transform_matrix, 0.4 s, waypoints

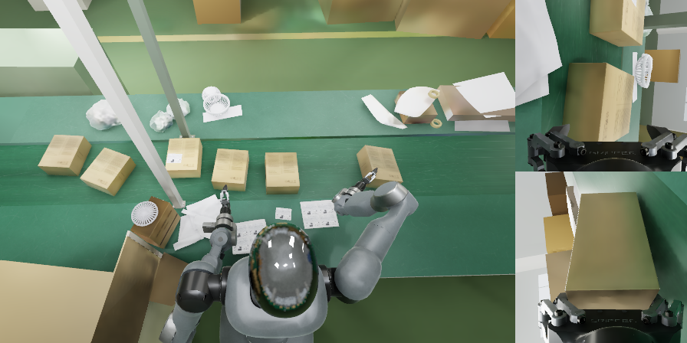R 587 -575 83, 70 -68 -21, -2 27 -96, 88. L 463 188 138, 90 1 -44, 44 5 90, 102. Camera -96 50 1336, 49 -1 -87, -3 -100 0
right matrix: -0.714 -0.024 0.700 0.587 -0.679 0.266 -0.684 -0.575 -0.169 -0.964 -0.206 0.083; gripper: 0.088
left matrix: -0.032 0.437 0.899 0.463 0.999 0.048 0.013 0.188 -0.038 0.898 -0.438 0.138; gripper: 0.102

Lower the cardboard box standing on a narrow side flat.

right matrix: -0.720 -0.023 0.694 0.587 -0.674 0.261 -0.691 -0.579 -0.166 -0.965 -0.203 0.079; gripper: 0.048
left matrix: -0.032 0.438 0.898 0.463 0.999 0.049 0.012 0.187 -0.038 0.898 -0.439 0.139
